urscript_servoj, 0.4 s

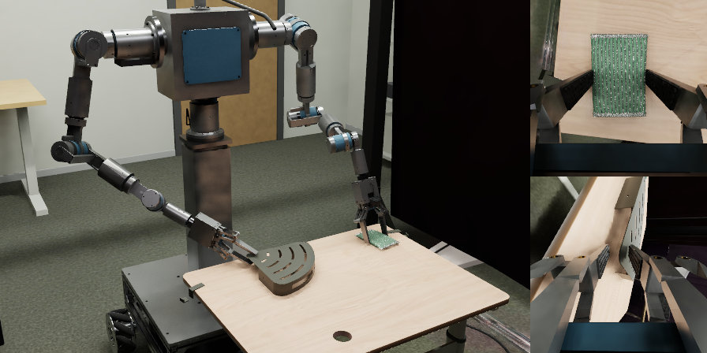R joints 99 -76 -139 -66 -18 -5 -55, 375 -9 34, 67 63 -39, 29 27 92, 33. L joints -74 -79 104 -104 3 66 -27, 415 462 7, 37 5 -93, 14 -99 0, 80. Camera 1914 -770 933, -83 44 -34, 47 88 0
servoj([1.7222, -1.3221, -2.4184, -1.1602, -0.3201, -0.0857, -0.9597]) # right
rq_move(164) # right
servoj([-1.2849, -1.3713, 1.8218, -1.8186, 0.0558, 1.1447, -0.4725]) # left
rq_move(38) # left

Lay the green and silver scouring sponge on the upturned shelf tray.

servoj([1.7232, -1.3210, -2.4208, -1.1664, -0.3215, -0.0819, -0.9617]) # right
rq_move(161) # right
servoj([-1.2857, -1.3633, 1.8246, -1.9330, 0.0489, 1.2691, -0.4760]) # left
rq_move(57) # left
